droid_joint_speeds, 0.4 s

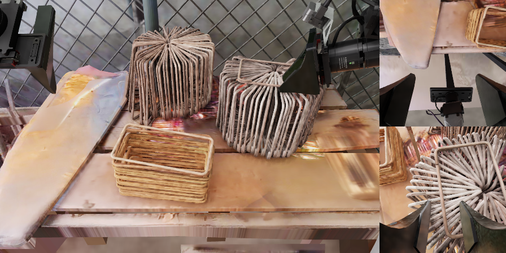R joints -14 116 105 -66 -67 -75, 439 -192 207, 31 87 -38, 94 -34 -1, 42. L joints 11 85 110 -88 6 9, 272 269 314, 47 -2 -88, 0 -100 2, 87. Camera -84 0 559, 73 3 -68, 2 -100 -2

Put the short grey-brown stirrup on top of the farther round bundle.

[0.00, -0.03, -0.16, 0.17, 0.00, 0.02, 1.00, 0.00, 0.00, 0.00, 0.00, 0.00, 0.00, 0.00]
